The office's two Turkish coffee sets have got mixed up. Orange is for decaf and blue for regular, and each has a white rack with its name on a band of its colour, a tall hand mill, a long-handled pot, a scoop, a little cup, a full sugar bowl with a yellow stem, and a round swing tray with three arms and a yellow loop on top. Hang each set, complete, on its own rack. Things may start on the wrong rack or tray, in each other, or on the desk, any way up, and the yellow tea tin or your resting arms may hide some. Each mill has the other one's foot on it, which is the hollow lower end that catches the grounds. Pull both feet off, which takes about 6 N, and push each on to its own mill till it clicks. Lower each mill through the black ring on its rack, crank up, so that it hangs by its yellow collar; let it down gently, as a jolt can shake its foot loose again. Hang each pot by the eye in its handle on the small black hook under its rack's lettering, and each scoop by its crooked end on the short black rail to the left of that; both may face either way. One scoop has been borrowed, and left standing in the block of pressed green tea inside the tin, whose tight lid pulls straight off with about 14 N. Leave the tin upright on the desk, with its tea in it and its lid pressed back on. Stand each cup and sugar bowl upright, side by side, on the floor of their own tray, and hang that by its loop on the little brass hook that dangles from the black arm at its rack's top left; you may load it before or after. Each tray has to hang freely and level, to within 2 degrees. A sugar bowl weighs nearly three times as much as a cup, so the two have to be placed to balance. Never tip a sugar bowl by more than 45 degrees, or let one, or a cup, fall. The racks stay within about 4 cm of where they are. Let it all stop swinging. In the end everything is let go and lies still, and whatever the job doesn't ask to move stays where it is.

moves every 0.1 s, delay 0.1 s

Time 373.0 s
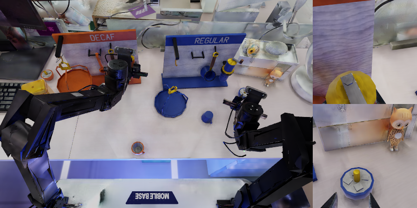C561 R595663350541530586590500457031 L474647380514534593599501485036

L499502501500499500514
L499501500500499500512
L500501500500500500507
hold
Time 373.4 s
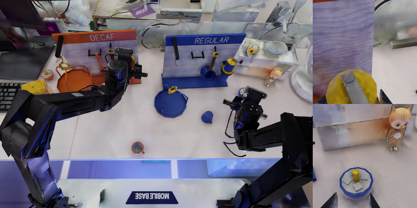C561 R595663350542530586590501456031 L474648380514535593599502485047

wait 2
L500499501500499500508
L500499501500499500508
L500500501500500500505
hold
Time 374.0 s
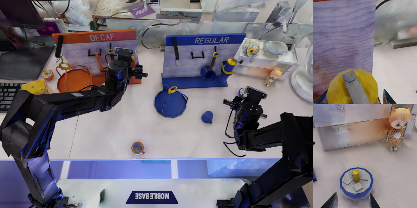C561 R595663350542530586590501456031 L473648380513535593599502485054

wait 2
L500499500
L500498499
L499493491
L498489484
L497484479
L497483476
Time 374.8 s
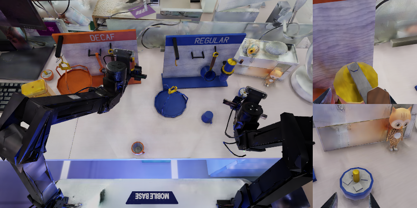C561 R595663350542530586590501456031 L473646376514535593599502485054

L496488481
L496492488
L497497494
L499499497
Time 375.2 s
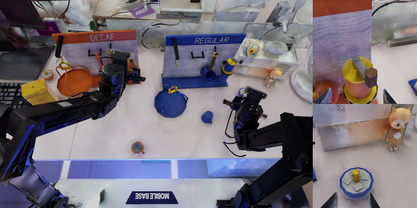C561 R595663350542530586590501456031 L472641370514534593599502484054

hold
L499499499
L499499499
L499499499
hold
L499499499
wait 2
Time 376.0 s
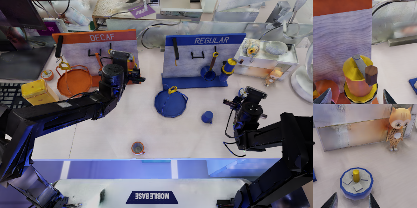C561 R595663350542530586590501456031 L472641370513535593599502485054

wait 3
R501501502
R502503505
R506507511
R508509516
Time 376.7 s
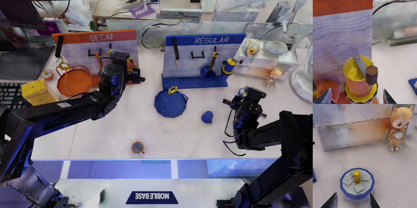C561 R595664352542530586590501456031 L472641370513535593599502485054

R505506511
R504504510
R505504512
R505505512
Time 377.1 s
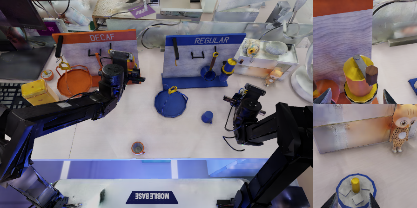C561 R598667357542530586590501456031 L472641370513535593599502485054

R504504509
R503503508
R503502507
R503502507
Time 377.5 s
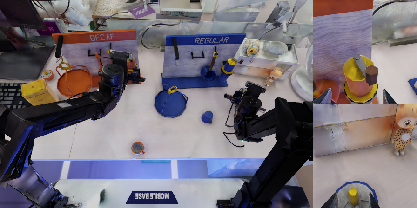C561 R599668360542530586589502455031 L472641370513535593599502485054

R502503506
R502503505
R501503504
R501502503
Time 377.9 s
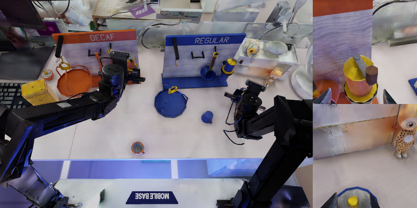C561 R600669363542529586590502456031 L472641370513535593599502485054

hold
R500501500499499500469
R500501500499499500469
R500502500499499500484
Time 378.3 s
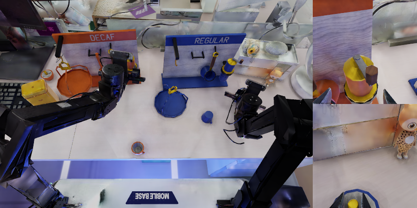C561 R601669363542529586590502456010 L472641370513535593599502485054

R499502500499499500491
R499501500499499500491
R500501499499499500491
hold
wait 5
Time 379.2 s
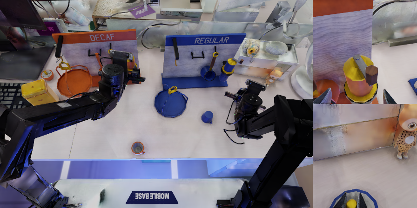C561 R601669363541529586590502456010 L472641370513535593599502485054

hold
hold
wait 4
R500499500
R500497500500500499491
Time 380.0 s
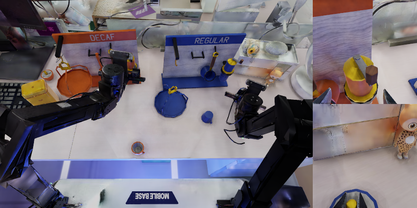C561 R601669363541530586590502456010 L472641370513535593599502485054

R500488501501500499491
R500479502
R495471500503499500491
R490465499505498500491
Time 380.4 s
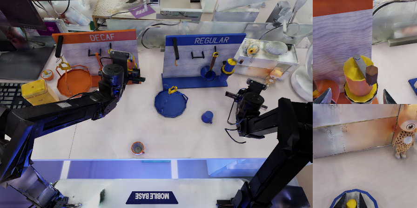C561 R600667362541533585590500457010 L472641370513535593599502485054

R478467495504495500491
R470471492503493501491
R464473489503491501491
R462474488503491501491
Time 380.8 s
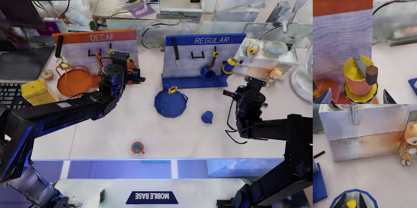C561 R592658358535532588593500463010 L472641370513535593599502485054

R461475488503491500491
R461477488503491500491
R461480487504492501491
R460482487504492501491
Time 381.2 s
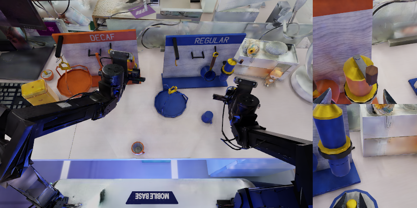C561 R576651352522533592597500476010 L472641370513535593599502485054

R460486487503492501491
R461488487504492501491
R461493486504492502491
R460496486504492502491
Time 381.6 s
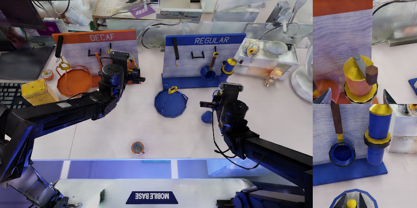C561 R558650345508533594600499491010 L472641370513535593599502485054

R460499487504492502491
R461500488505492503491
R462503489505493503491
R463505489505493503491
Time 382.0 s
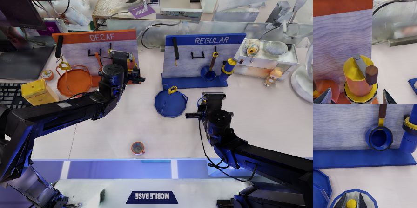C561 R543655338496535594600498505010 L472641370513535593599502485054

R463507489505493504491
R463508490505493504491
R466506491505494505491
R469505492506495505491
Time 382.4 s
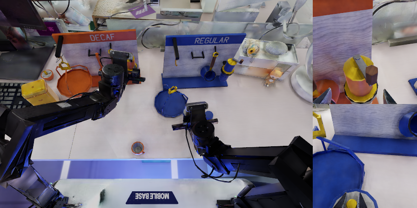C561 R531662332486535593599498516010 L472641370513535593599502485054

R479499496506498505491
R487495500505500505491
R495490503504502505491
R497490504504502504491
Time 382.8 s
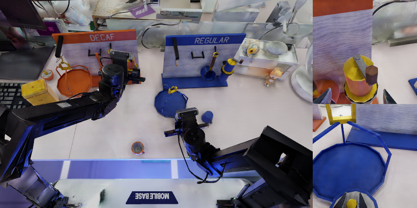C561 R524666329481534592598498521010 L472641370513535593599502485054

R498490504504501504491
R497490504504501504491
R497490504504501504491
R497491503503501503491
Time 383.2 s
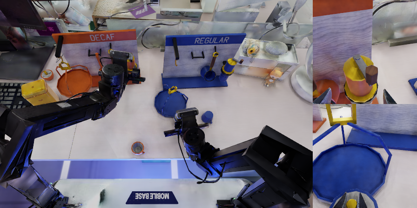C561 R524665330481533592598499521010 L472641370513535593599502485054

R497491503503501503491
R498491503503501503491
R498490504503501504491
R498490504503501504491
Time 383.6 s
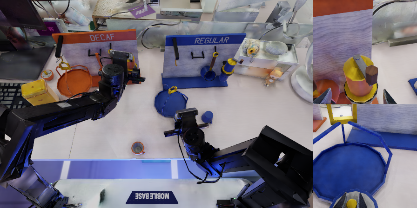C561 R524665329481533592598498521010 L472641370513535593599502485054

R498491504503501504491
R497491504503501503491
R497491504503501504491
R497491503503501504491
R498491503504501504491
R498491503503501503491
R497491504503501503491
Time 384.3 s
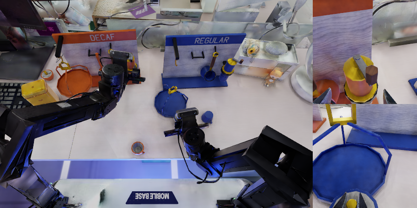C561 R524665330481533592598499521010 L472641370513535593599502485054

R497491504503501503491
R497491504504501504491
R498491503503501504491
R498491503503501504491
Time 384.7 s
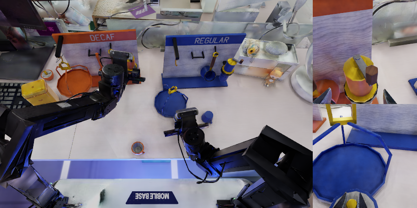C561 R524665330481533592598499521010 L472641370513535593599502485054

R498491503503501503491
R498491503503501503491
R498492503503501503491
R498491503503501503491
R498491503504501504491
R497490504504501504491
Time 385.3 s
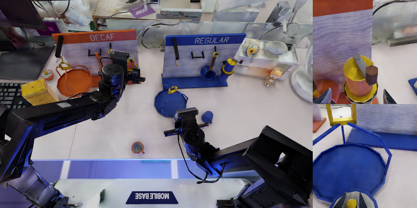C561 R524665330481533592598499521010 L472641370513535593599502485054

R497488505504502505491
R496487505504502505491
R496485505505502505491
R496485505505502506491
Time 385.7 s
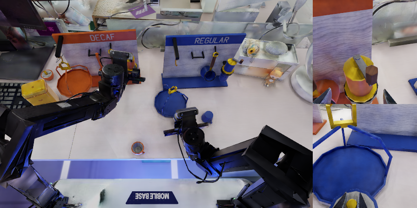C561 R523665330481532593598499520010 L472641370513535593599502485054

R497486505505502506491
R497486505505502506491
R497487504504502505491
R497489504504501504491
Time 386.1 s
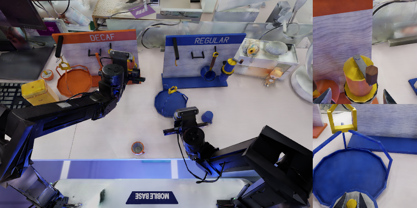C561 R523663330481531593598501520010 L472641370513535593599502485054

R498490504504501504491
R498489504504501504491
R498490504503501504491
R498491503503501504491
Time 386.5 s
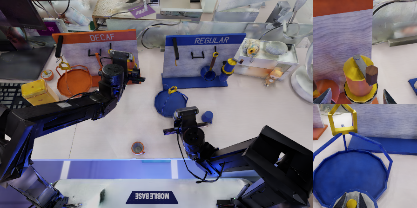C561 R523663330481530594598501519010 L472641370513535593599502485054

R498491503503501504491
R498490503503501504491
R498490503503501504491
R498491503503501503491
R498491503503501503491
R498491503503501503491
R498491503503501504491
R498491503503501504491
R498491503503501504491
R498491503503501504491
R497491503503501504491
R497491503503501504491
R498491503503501504491
R498491503503501504491
R498491503503501504491
R498491503503501503491
R498491503503501503491
R498491503503501503491
R498491503503501503491
R497492506503501503491
R497492509503501503491
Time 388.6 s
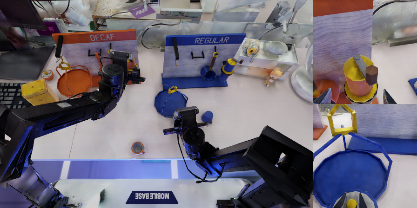C561 R523663331481530594598502519010 L472641370513535593599502485055

R496493516503501503491
R494494521503500502491
R493494524503500502491
R493494525503500502491
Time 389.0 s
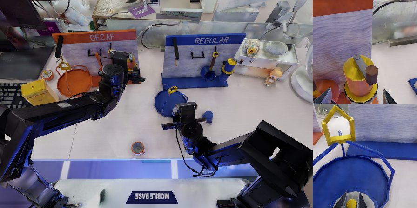C561 R522663336482529594598503518010 L472641370513535593599502485055

R493494525502499502491
R493495525
R495496516
R495497514
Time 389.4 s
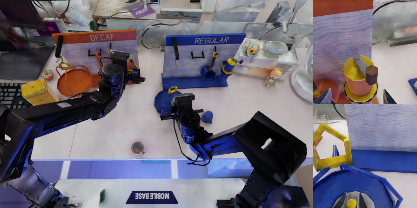C561 R520662345482528594598504518010 L472641370513535593599502485055

R495497515
R495496515
R496498512
R496499509503500500491
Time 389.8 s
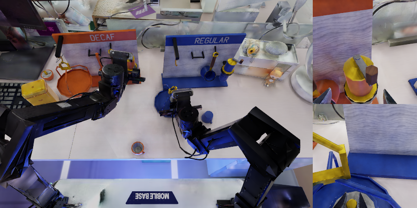C561 R519663349482529594598503518010 L472641370513535593599502485055

R497498506
R498497504503500502491
R498497504503500502491
R498498504503500502491
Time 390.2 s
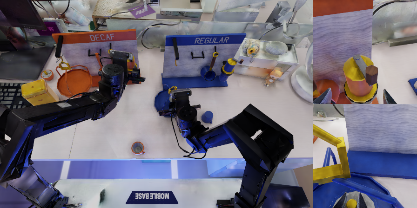C561 R519666350482530594598502518010 L472641370513535593599502485055

R498499504503500502491
R498496504503500503491
R497495503503500502491
R497493503504500502491
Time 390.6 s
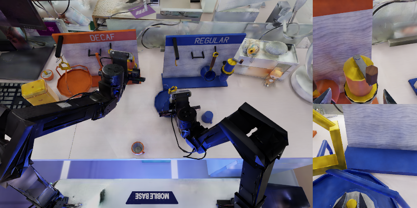C561 R519668351482530594598502518010 L472641370513535593599502485055

R497493503503500502491
R497492503503500502491
R498493502503500502491
R498493502503500502491
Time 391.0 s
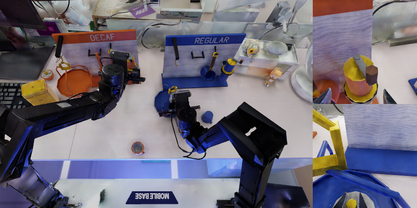C561 R519668351482529594598502518010 L472641370513535593599502485055

R498493502503500502491
R498493502503500502491
R498493502503500502491
R498495502
R498496502
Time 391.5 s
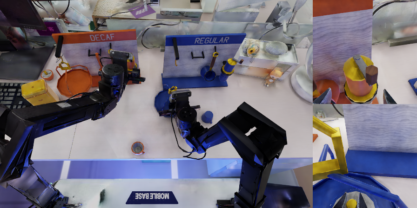C561 R519667351482528594598503518010 L472641370513535593599502485055

R498496501
R498495501
R498495502
R499495502
R499495502
R499495502
R498495502
R499495502
R499496501
R499497501
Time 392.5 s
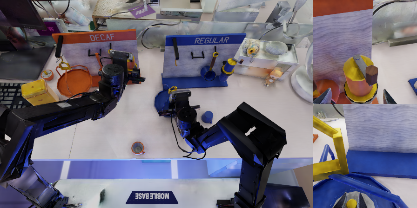C561 R519667351481528594598503518010 L472641370513535593599502485055

R499497501
R499497501
R499497501
R499497501
R499497501
R499498501
R499498501
R500500500
R500501499
R501502499
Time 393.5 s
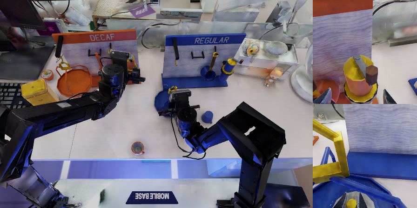C561 R518667351481527595598503518010 L472641370513535593599502485055

R501503498
R501503498
R501502498
R501502499
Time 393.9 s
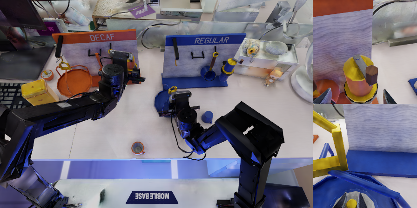C561 R519668351481527595598503519010 L472641370513535593599502485055

hold
hold
hold
hold
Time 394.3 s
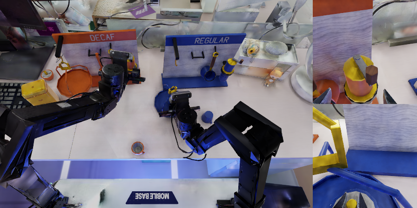C561 R519668351481526595598504519010 L472641370513535593599502485055

hold
hold
R500500500500500500508
hold
hold
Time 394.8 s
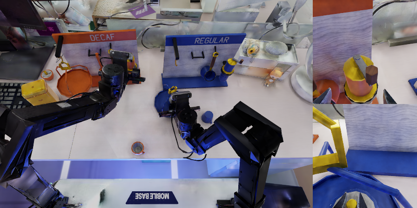C561 R519668351481526595598504519010 L472641370513535593599502485055

hold
hold
R500500500499500500514
R500500500500500500510
R500501499499500500505
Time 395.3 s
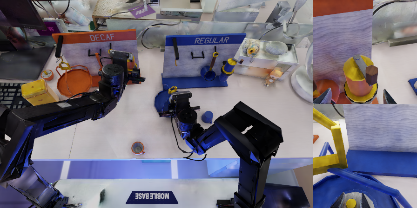C561 R519667351481526595598504519018 L472641370513535593599502485055

R501502499
R501504499
R500504499
R500504499498500499508
R500504499498500499508
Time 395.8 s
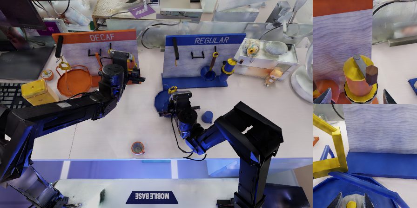C561 R519667351481525595598504518022 L472641370513535593599502485055

R500504499
R500504499
R500504499
R500503499
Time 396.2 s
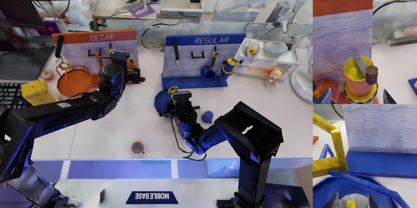C561 R519667351481526595598504518028 L472641370513535593599502485055

R500502499
R500502498
R501500493
R502498489
R504494480
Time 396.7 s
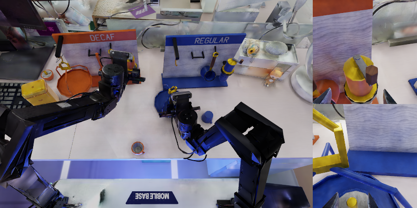C561 R519667349481526595598504519028 L472641370513535593599502485055

R506492473
R508491469
R509491468
R514495470496503499508
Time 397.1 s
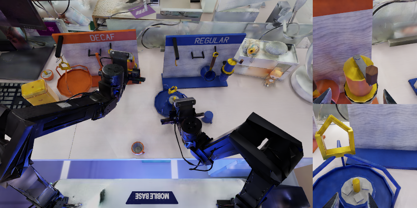C561 R521662339481525595598503519028 L472641370513535593599502485055

R520499472493506499508
R531505477489511499513
R538509480486514499509
R544511481485517498513
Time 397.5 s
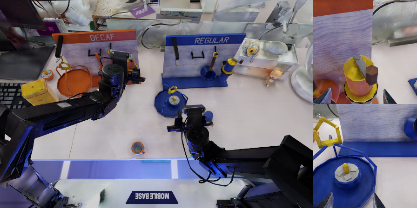C561 R529658330489531594599505510042 L472641370513535593599502485055

R548512481485519498509
R547512482486519497514
R544511482487518497510
R532509486491513497509
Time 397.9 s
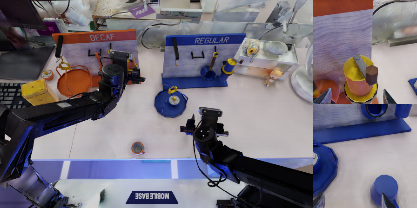C561 R547660324512546588599504485061 L472641370513535593599502485055

R522507490494509498505
R511505495496504499500
R506503497497502499500
R503502499
